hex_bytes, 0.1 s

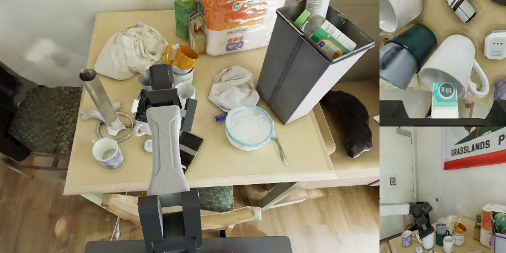R -159 617 405, -34 83 44, -22 39 -90, 37. Camera 788, 0 88 48, 100 0 0

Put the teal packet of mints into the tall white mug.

82181283B7F78087FBA3D
